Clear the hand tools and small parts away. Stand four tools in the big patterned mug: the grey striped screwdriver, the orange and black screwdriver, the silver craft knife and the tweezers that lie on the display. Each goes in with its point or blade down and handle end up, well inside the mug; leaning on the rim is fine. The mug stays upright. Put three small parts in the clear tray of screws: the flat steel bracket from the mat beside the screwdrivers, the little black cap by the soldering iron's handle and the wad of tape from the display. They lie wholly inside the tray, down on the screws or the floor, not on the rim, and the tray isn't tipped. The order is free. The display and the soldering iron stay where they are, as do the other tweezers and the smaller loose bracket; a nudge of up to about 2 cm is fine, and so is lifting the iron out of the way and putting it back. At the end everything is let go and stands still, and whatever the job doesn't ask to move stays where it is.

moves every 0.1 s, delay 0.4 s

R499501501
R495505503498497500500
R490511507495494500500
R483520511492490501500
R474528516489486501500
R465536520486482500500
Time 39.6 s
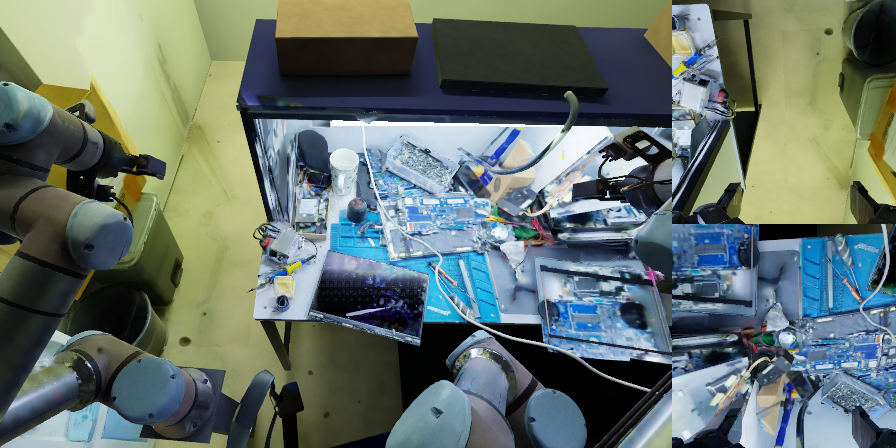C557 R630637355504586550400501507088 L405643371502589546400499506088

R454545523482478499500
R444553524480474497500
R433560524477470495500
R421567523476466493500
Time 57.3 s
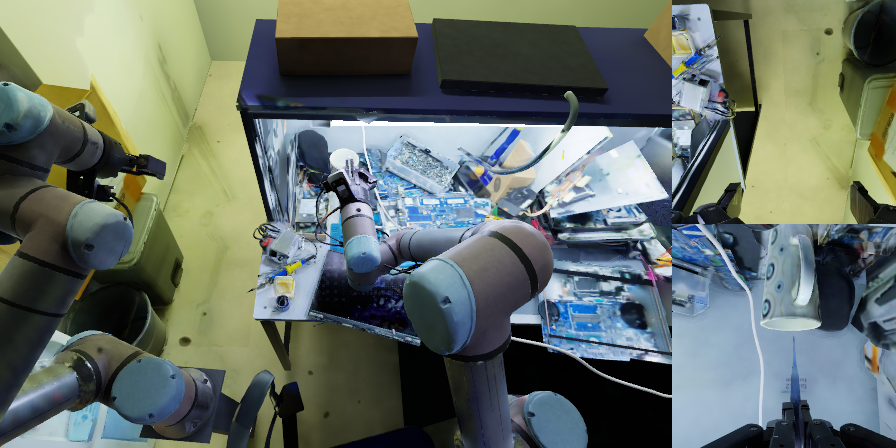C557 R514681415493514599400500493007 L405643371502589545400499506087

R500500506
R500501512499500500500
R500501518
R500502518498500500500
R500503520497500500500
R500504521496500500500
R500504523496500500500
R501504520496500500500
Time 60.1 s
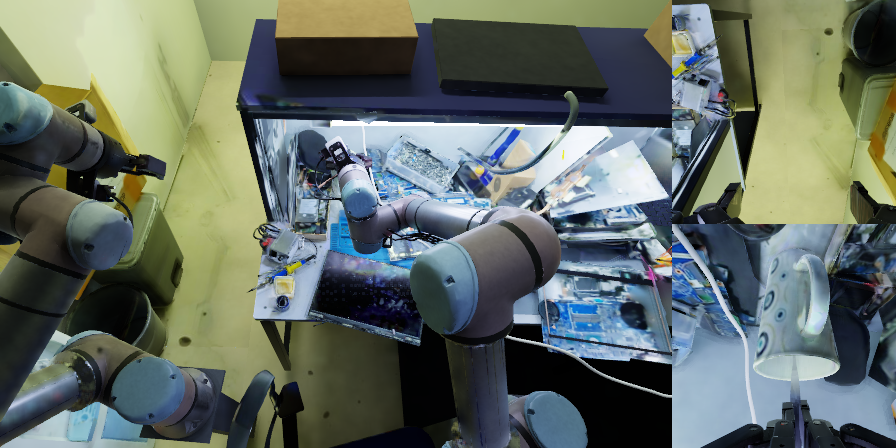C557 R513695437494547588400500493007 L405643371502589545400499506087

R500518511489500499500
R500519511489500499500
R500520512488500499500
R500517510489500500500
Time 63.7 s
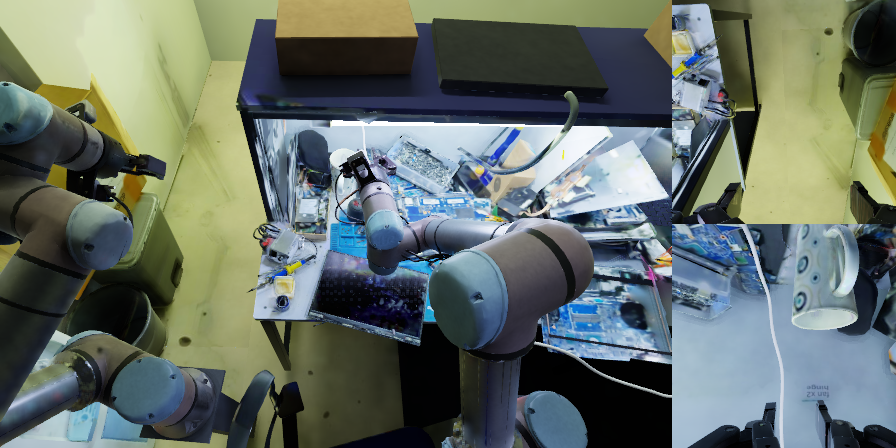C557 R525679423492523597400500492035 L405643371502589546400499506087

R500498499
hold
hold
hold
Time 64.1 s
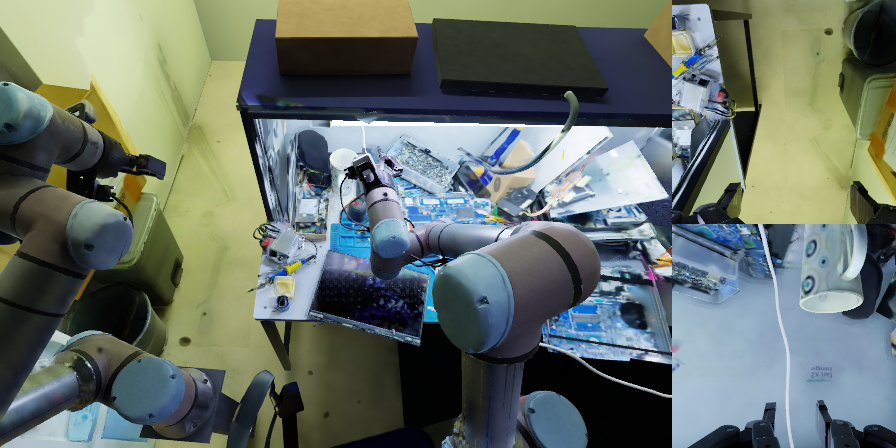C557 R528673420493516599400500493035 L405643371502589546400499506087

hold
R501501501499501501500
R505501502498501503500
R512501502496502505500
R521502503494504508500
R530505503491505511500
R539507502488508515500
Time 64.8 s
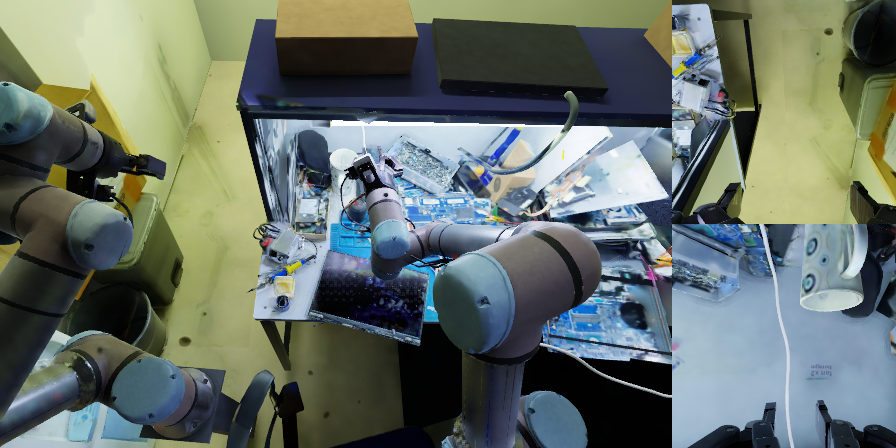C557 R528673419493515599400500492035 L405643371502589546400499506087

R548509500486510518500
R556512497484512522500
R563515493482515525500
R569519487480518528500
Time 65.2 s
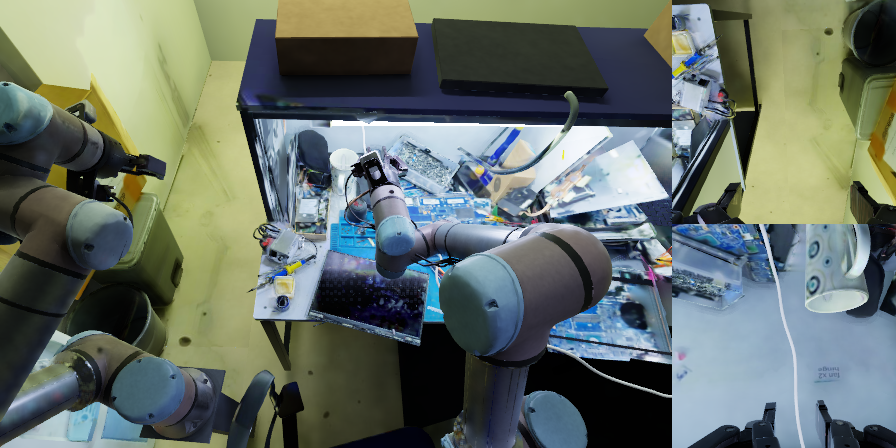C557 R532673420494519598400494495035 L405643371502589546400499506087

R574523481479521531500
R577527473478524534500
R579531465477527536500
R580535456476530538500
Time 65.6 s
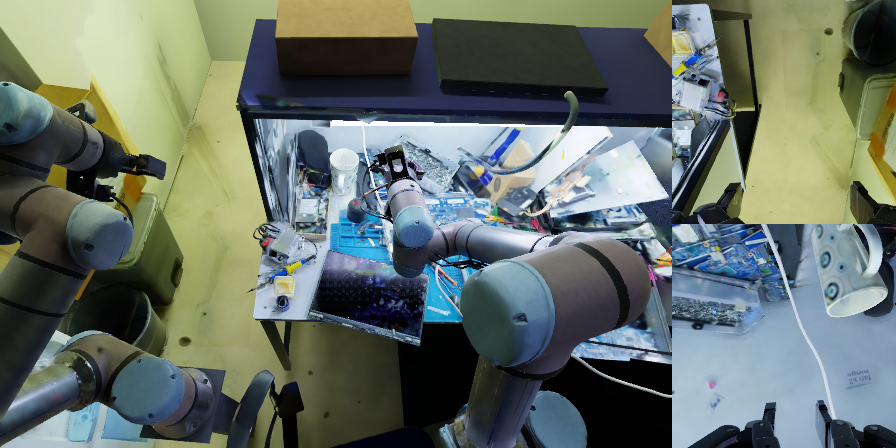C557 R545676419499531595403477506035 L405643371502589546400499506087

R578539448476534540500
R575542439476537541500
R571545432477540541500
R565548425477543541500
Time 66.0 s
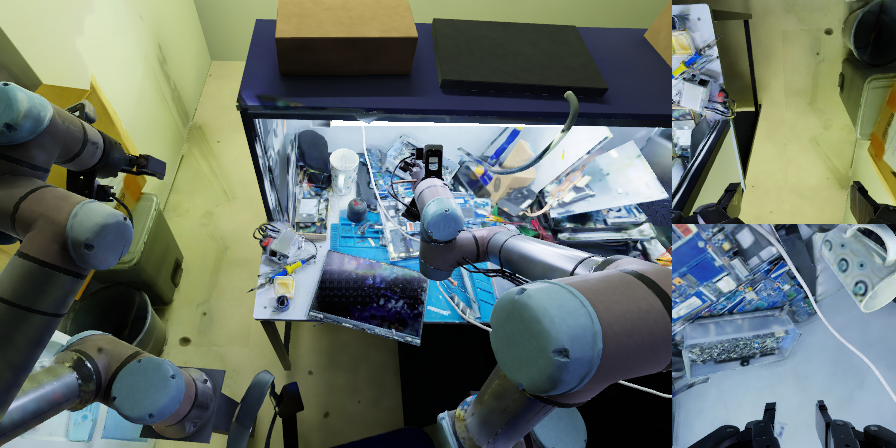C557 R563681414505548588416455530035 L405643371502589546400499506087

R558550419477545541500
R550552415478547540500
R541552412478549539500
R532552411479550538500
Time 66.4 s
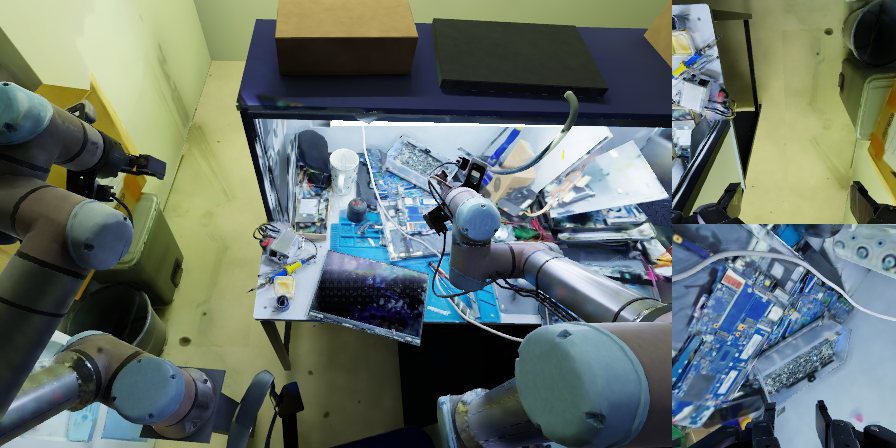C557 R581691400510566574448440560035 L405643371502589546400499506087

R524551412480550536500
R516550414481550534500
R509548418482548532500
R503545423482547529500
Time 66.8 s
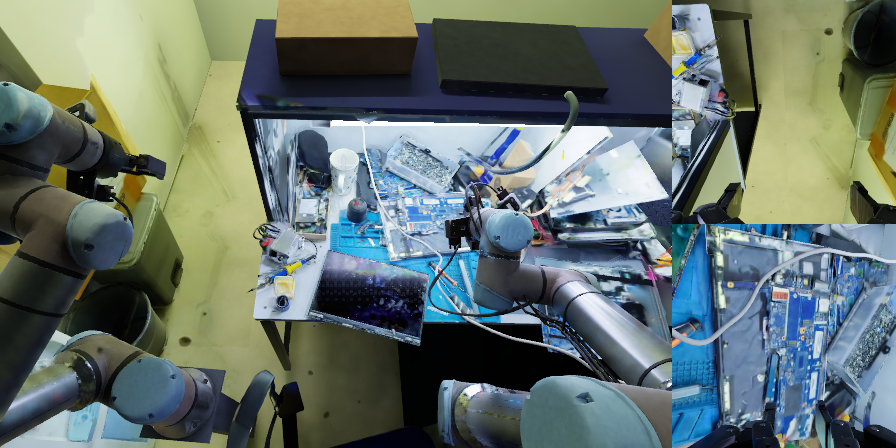C557 R592701382510580559490442580035 L405643371502589546400499506087

R499542429483544527500
R495538436484541524500
R492534444486537521500
R491530452488533518500
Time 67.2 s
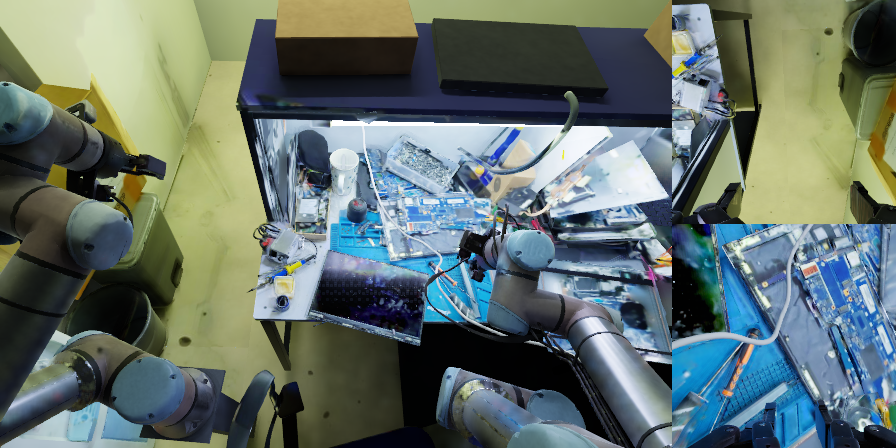C557 R598715359504591541545462581035 L405643371502589546400499506087

R491525460490528515500
R492520469492522512500
R494515478494516509500
R496510486496510505500
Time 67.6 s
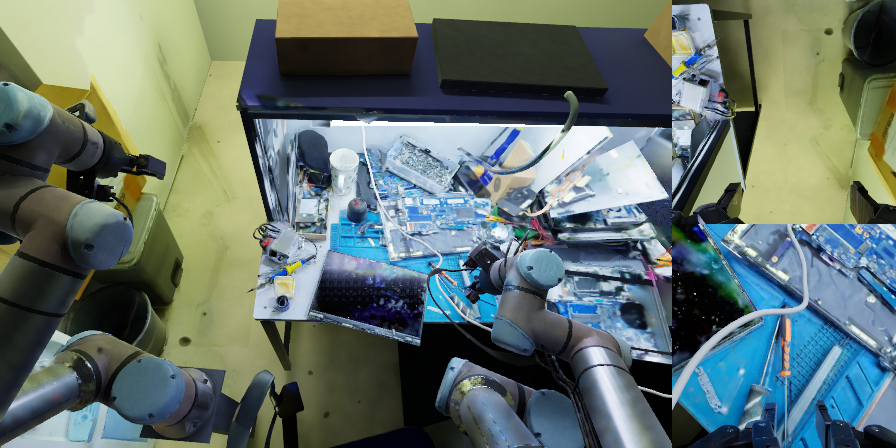C557 R597724343496596528576485563035 L405643371502589546400499506087

R497506492497506503500
R498503496498503501500
R499502498
R500501498
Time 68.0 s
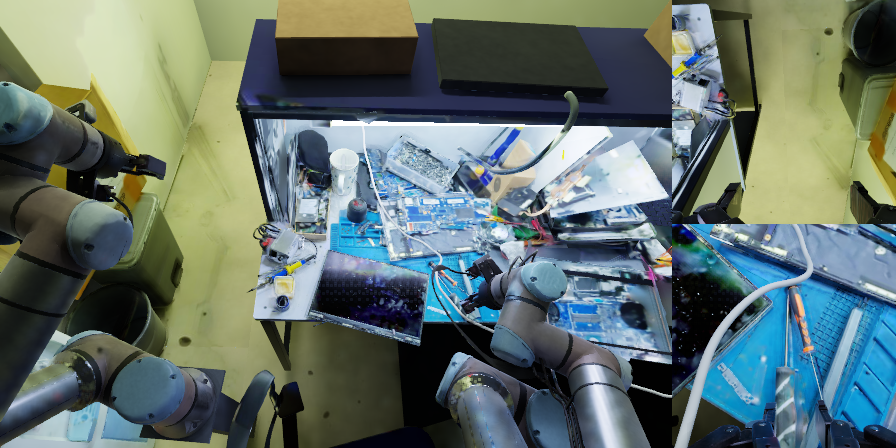C557 R595729335490597523588497547035 L405643371502589546400499506087

hold
hold
hold
hold
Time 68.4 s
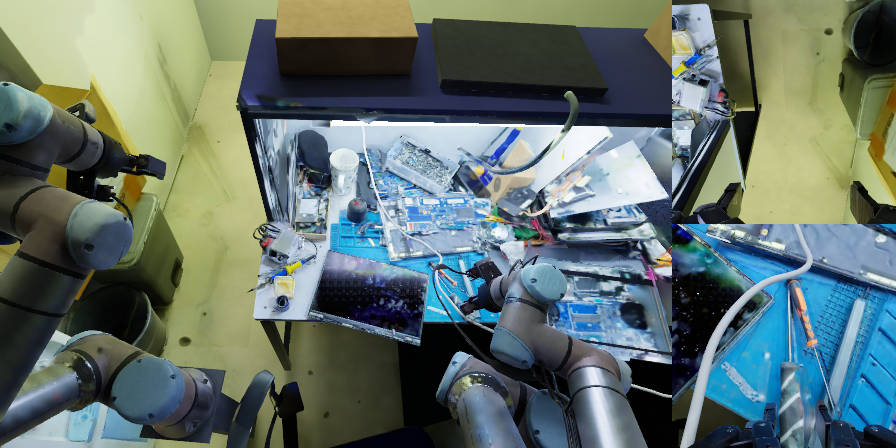C557 R594730334490597522590500544035 L405643371502589546400499506087

hold
hold
L501501501
L503504503500498498500
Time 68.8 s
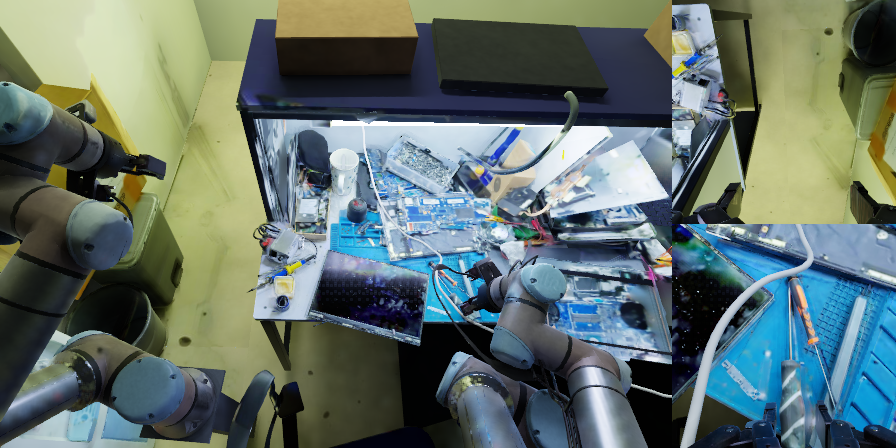C557 R594730334490597521590500544035 L405643371502589546400499506087

L506509506500496496500
L511515510499493494500
L516523514499489491500
L520530518498486489500
L525536520497483486500
L529543522497480484500
L532549523496478482500
L535555523495475480500
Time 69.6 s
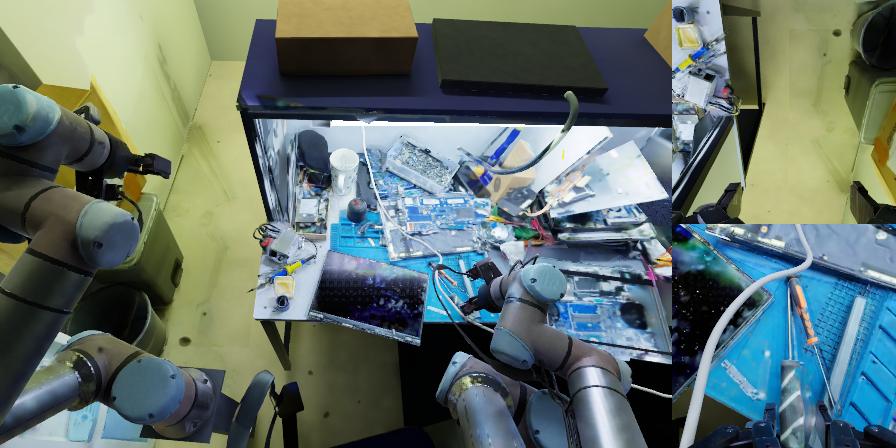C557 R594730334490597521590500544035 L407646373503589545400503501087

L537560521494473479500
L538564519493471478500
L539568516492470477500
L539571512490468476500
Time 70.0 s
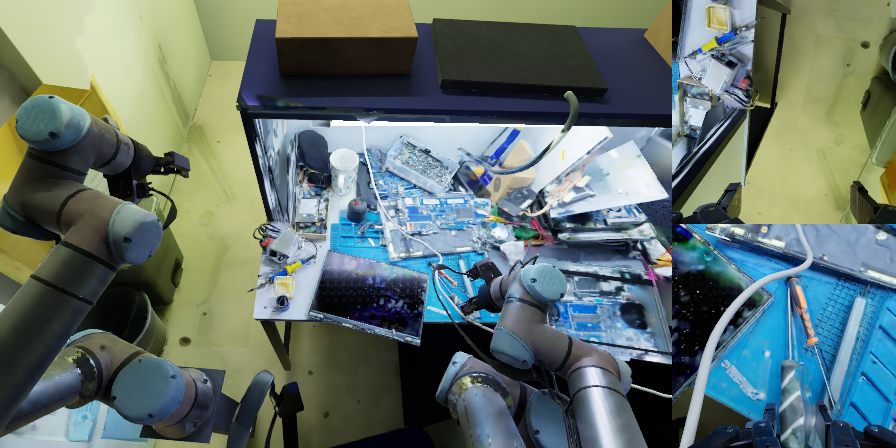C557 R594730334490597521590500544035 L413654378507589544402514488087

L539574508489467475500
L538575503488466474500
L537575497487465474500
L535575492486464475500
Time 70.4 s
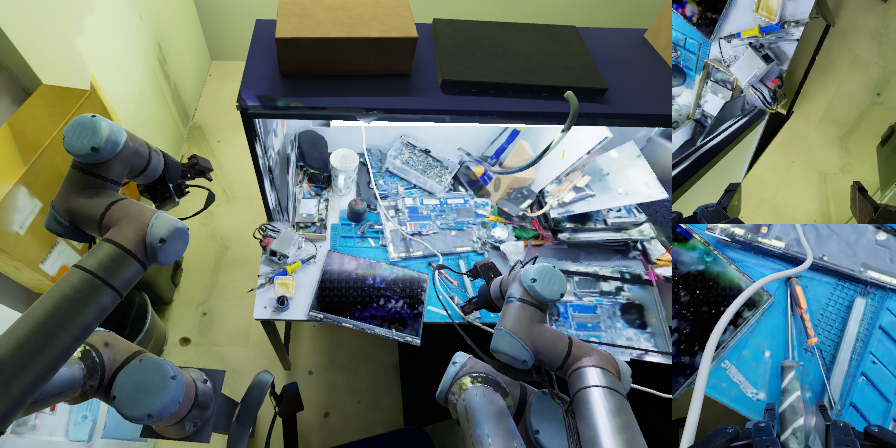C557 R594730334490597521590500544035 L423670383514590541413531462087

L533573487484464475500
L531571482483464476500
L528569477482465477500
L525565473482466478500
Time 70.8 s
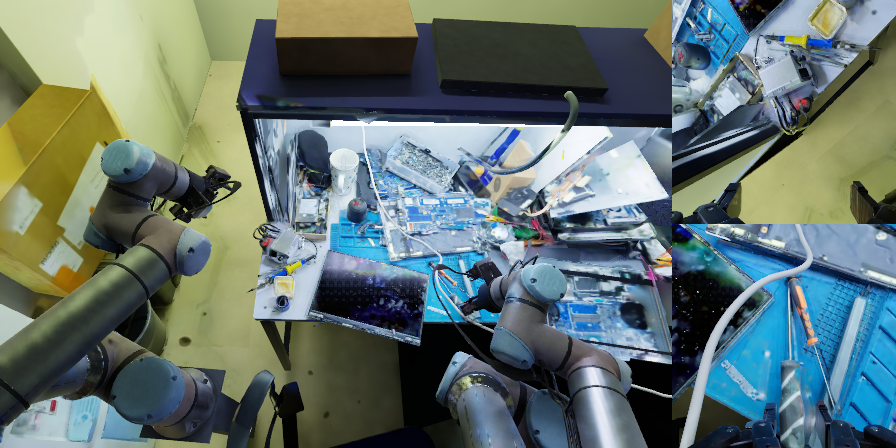C557 R594730334490597521590500544035 L432688384522590537435542436087

L523561470481467479500
L520556467481468480500
L517551465481469481500
L514546464481470482500
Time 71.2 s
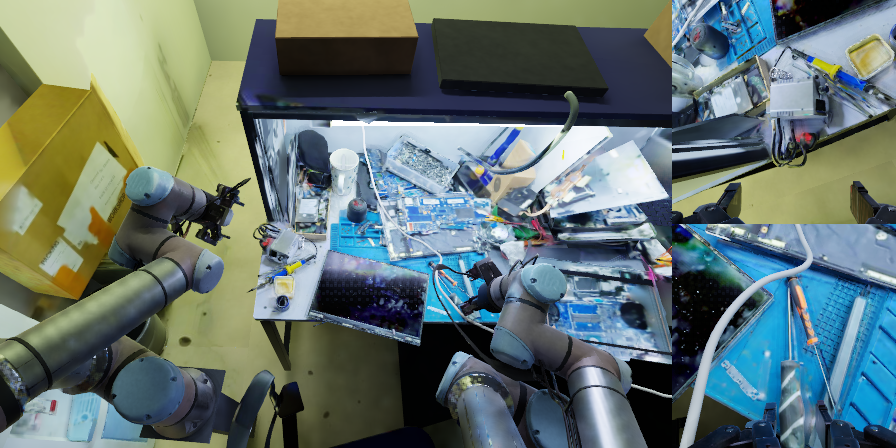C557 R594730334490597521590500544035 L440705381530590532467542415087

L512541464482472484500
L510536465483474485500
L508531466484477487500
L506526469485480489500
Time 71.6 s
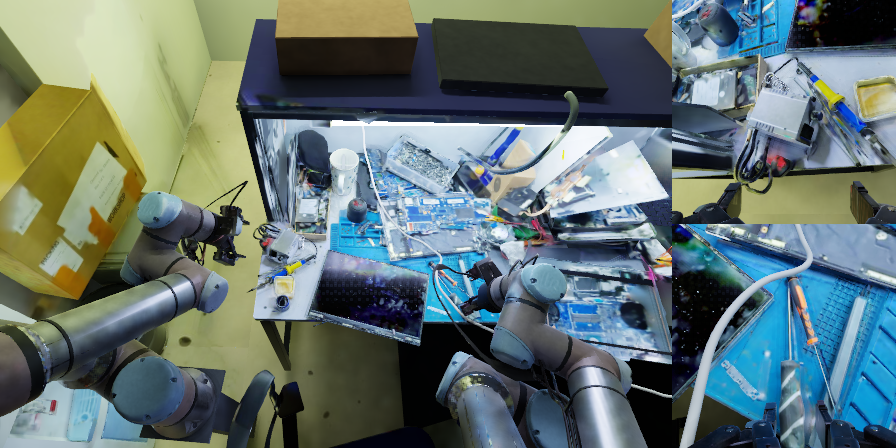C557 R594730334490597521590500544035 L444719373537589527497530405087

L505522472487482490500
L504518476489485492500
L503513480491488494500
L502509486493492496500
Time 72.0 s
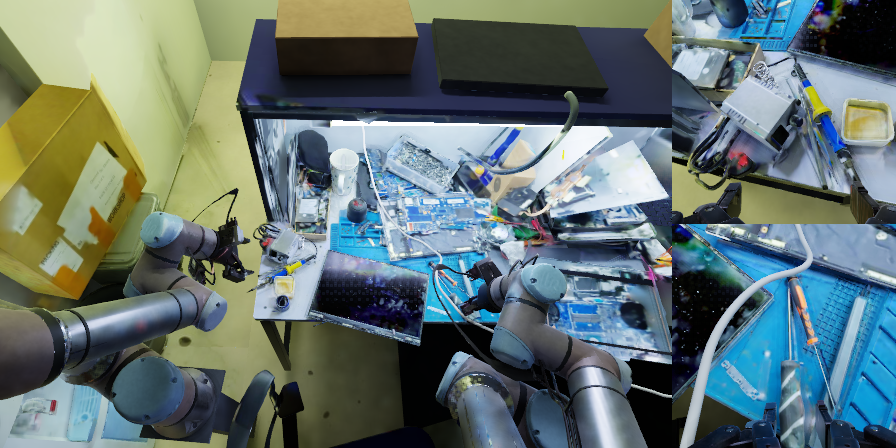C557 R594730334490597521590500544035 L447728365542588523522515404087

L501506491495495497500
L500504494497497498500
L500502497
L500501498
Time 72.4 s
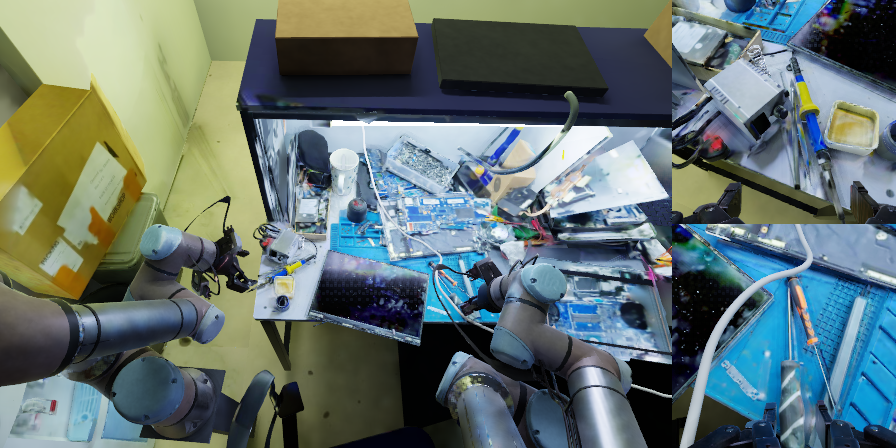C557 R594730334490597521590500544035 L448732359545587520535504406087

hold
hold
hold
L501503501500500500460
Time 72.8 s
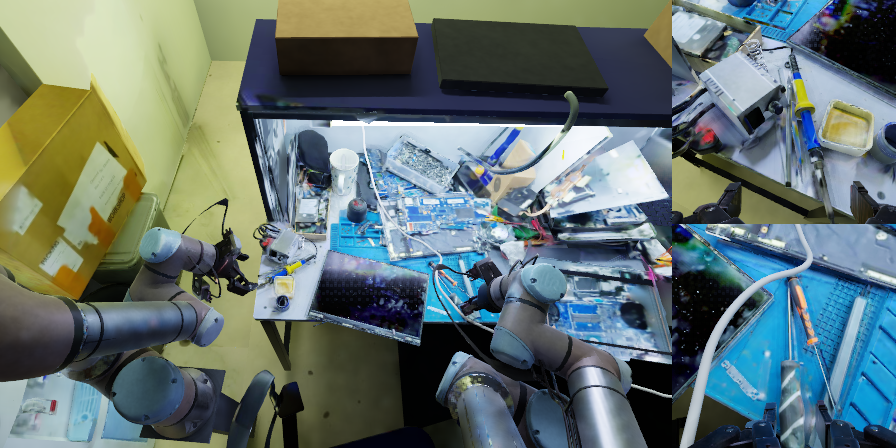C557 R594730334490597521590500544035 L448733357546587519538500407087

L503506503500500500460
L504508504500500500460
L505509505
L505509506500501501460
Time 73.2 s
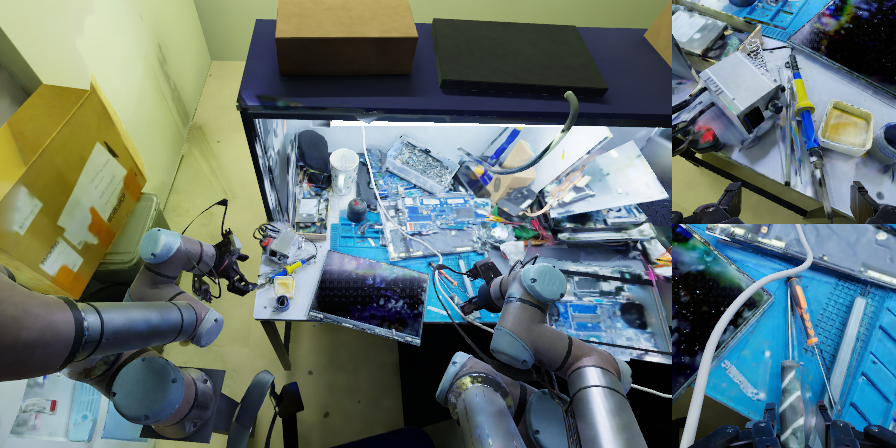C557 R594730334490597521590500544035 L448733357547586519538500408087

L505508506500501501460
L505507506501501500464
L505506506501500500464
L504506505501500500477
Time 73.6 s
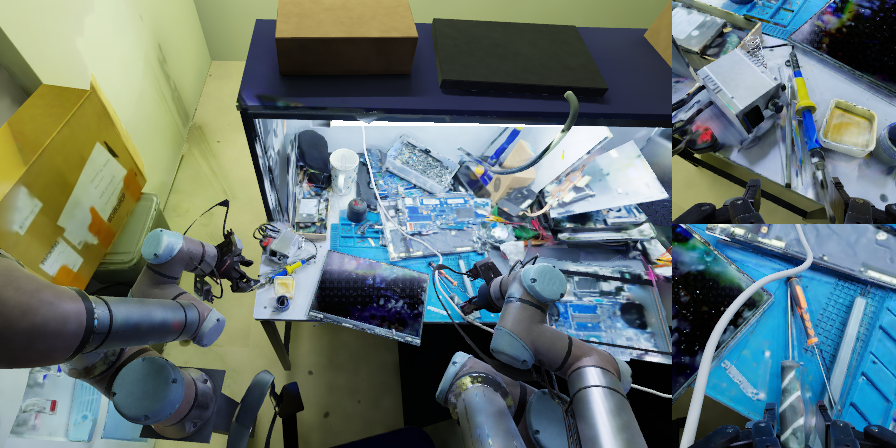C557 R594730334490597521590500544035 L449735357547587519538499408053

L504505505501500500491
L503505504
L503504504
L503503503
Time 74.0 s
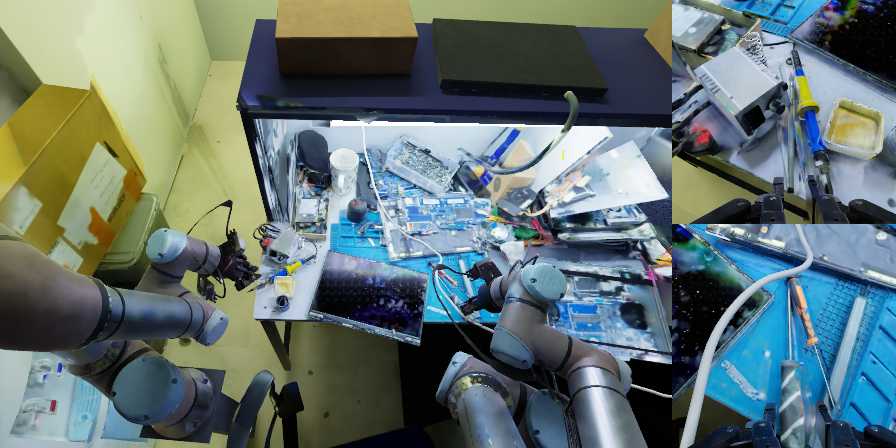C557 R594730334490597521590500544035 L450737358546587519538500408016

L503503503
L503503503
L503503503
L503503503
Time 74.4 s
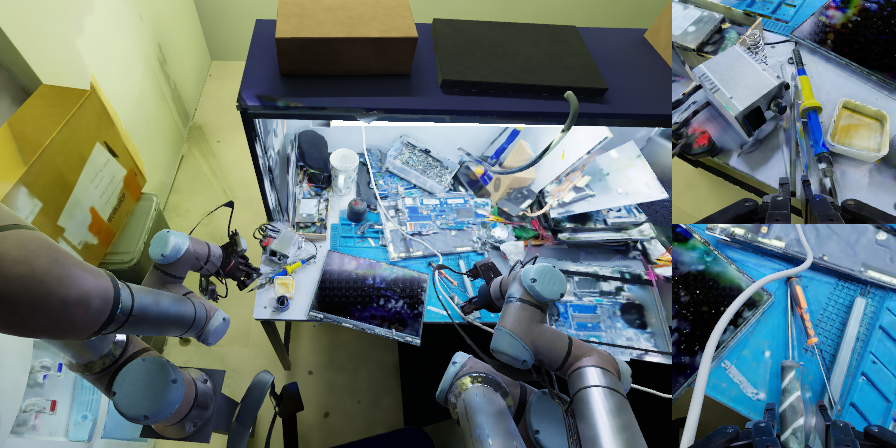C557 R594730334490597521590500544035 L450738359546587519538500408011

L503502503
L503502503
L504502503
L504502503
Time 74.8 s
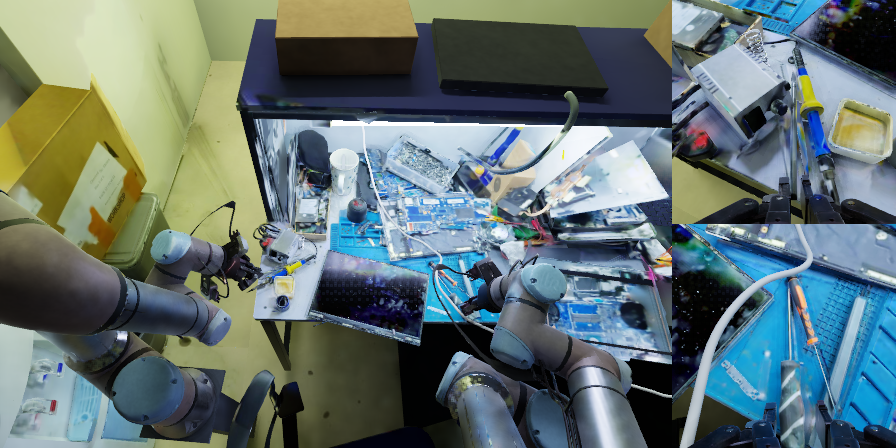C557 R594730334490597521590500544035 L451739360546587519538500408011

L504503502
L503502502
L502502502
L501501502
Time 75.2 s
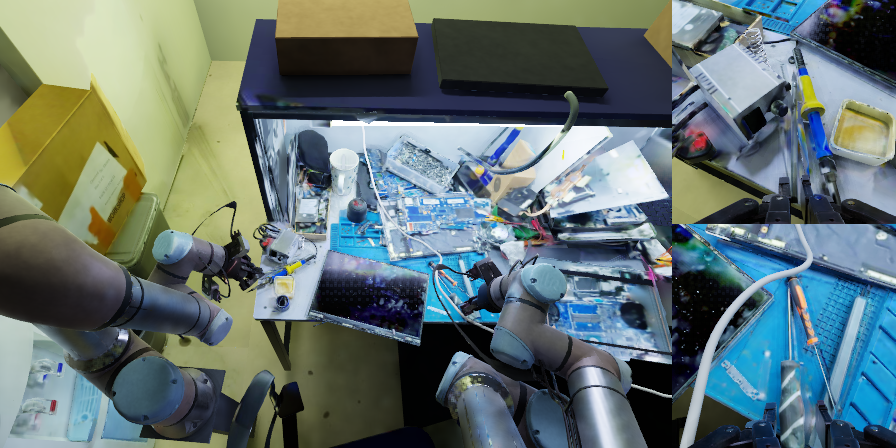C557 R594730334490597521590500544035 L452740360546587519538500408011

L501500502
hold
hold
hold
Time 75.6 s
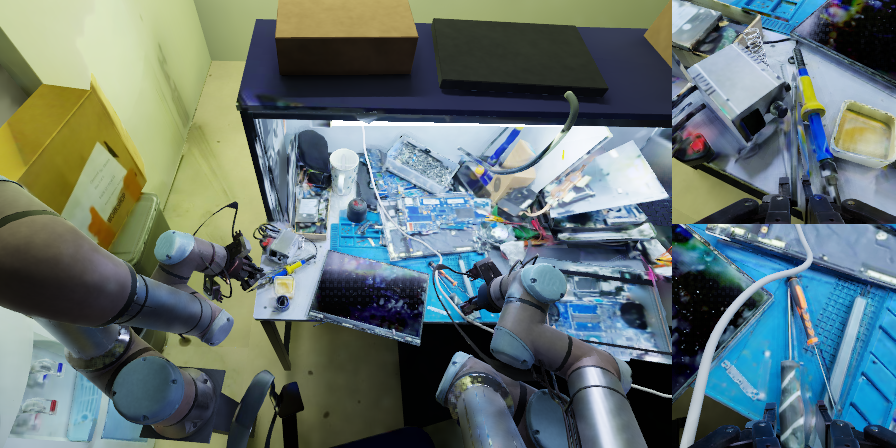C557 R594730334490597521590500544035 L452741360546587519538500408011

hold
hold
hold
hold
L500501499
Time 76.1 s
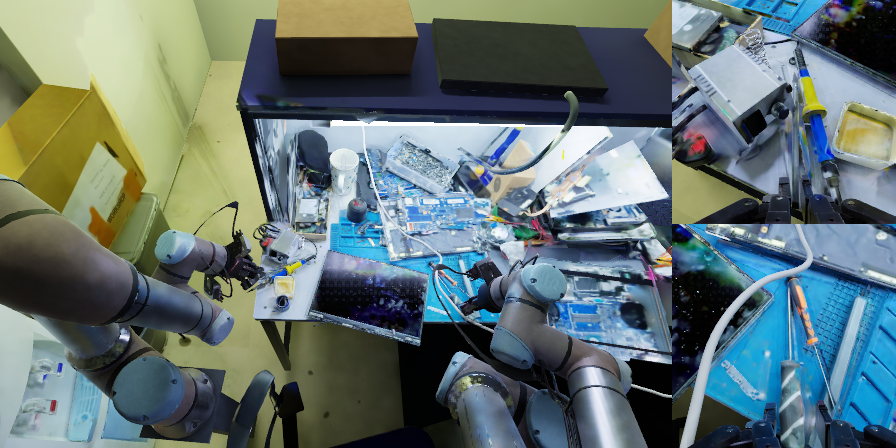C557 R594730334490597521590500544035 L452741361546586519538500408011

hold
L500502499
L500503500
L499503499
L499503500
L499503499
L499503499
L499503499
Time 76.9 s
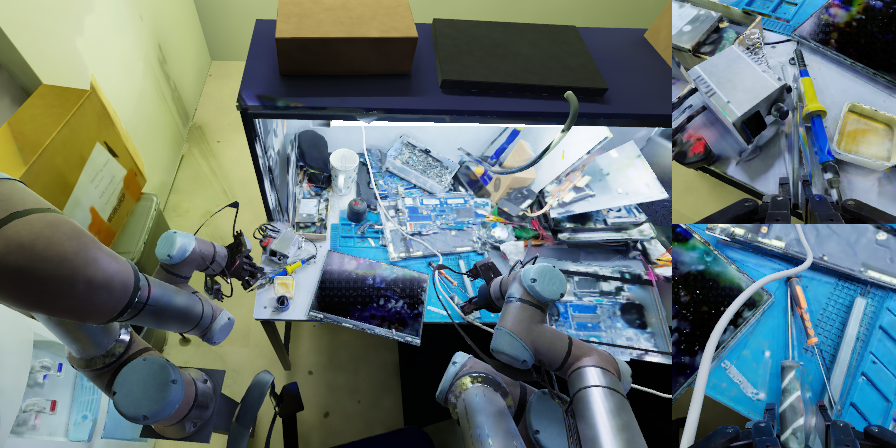C557 R594730334490597521590500544035 L453741361546586519538500407011

L499503500
L500503500
L500503500
L500503500
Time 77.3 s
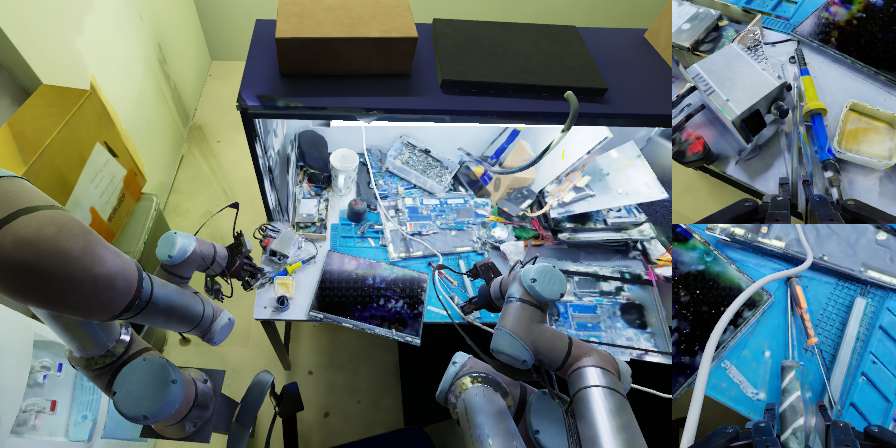C557 R594730334490597521590500544035 L453741361546586519538500407011

L500503500
L499503500
L500500500
hold
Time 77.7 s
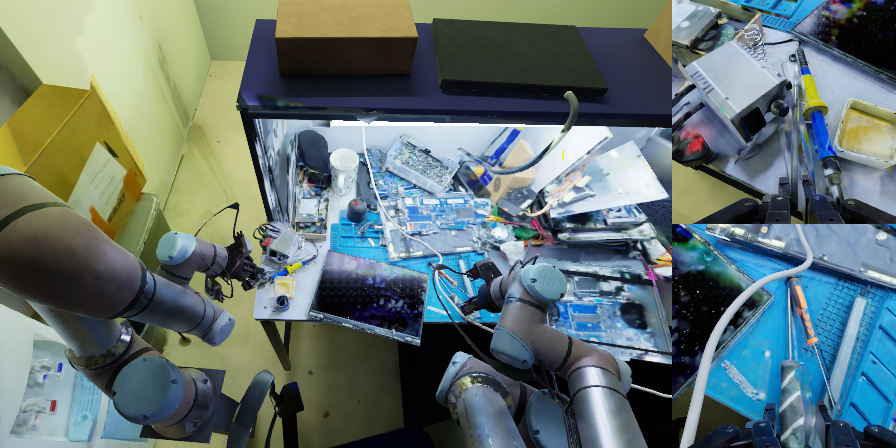C557 R594730334490597521590500544035 L453742361546586519538500407011

L500499500
L500498500
L500497500
L500497500
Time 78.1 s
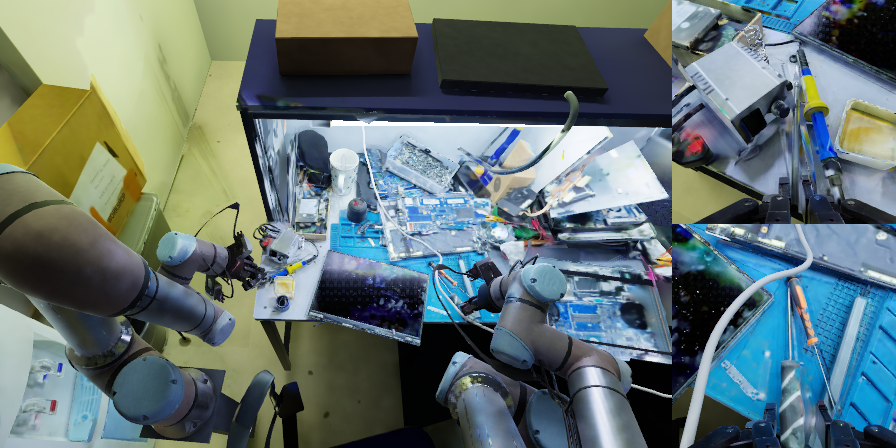C557 R594730334490597521590500544035 L453742361547586520538501407011

L500497501
hold
hold
hold
